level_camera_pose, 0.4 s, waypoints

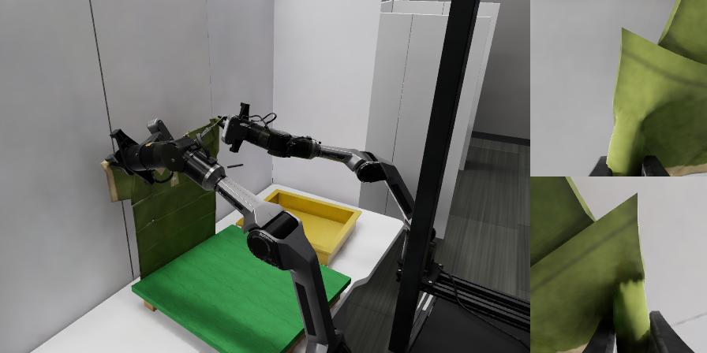R -128 402 1219, -77 -7 64, 26 -94 21, 11. L -347 393 907, -82 29 50, 40 91 12, 11. Camera 866, 0 43 90, 100 0 0
R468600555423493564526406521011 L413598477418529550540591512011

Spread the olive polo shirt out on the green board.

R483601544423506563512404524000 L427600467421535550544589508000
